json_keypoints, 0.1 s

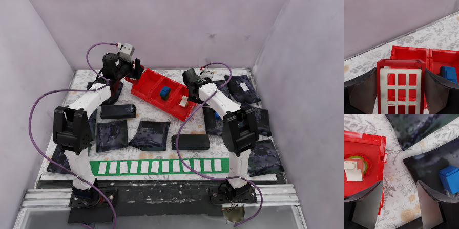R 440 -193 111, 52 -33 -79, -43 -90 9, 53. L 581 130 216, 85 -45 -27, -47 -88 1, 64. Camera -126 -34 912, 52 -1 -85, -2 -100 0
{"right": {"points": [377.6, -153.3, 205.9, 455.3, -160.4, 107.7, 423.8, -225.6, 114.4]}, "left": {"points": [478.6, 184.6, 248.2, 560.9, 93.1, 216.6, 600.1, 167.1, 215.3]}}

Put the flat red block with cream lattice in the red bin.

{"right": {"points": [344.9, -237.0, 217.9, 421.7, -206.4, 120.3, 407.5, -293.7, 121.8]}, "left": {"points": [495.0, 164.0, 207.4, 572.9, 68.3, 185.1, 613.4, 129.2, 184.7]}}
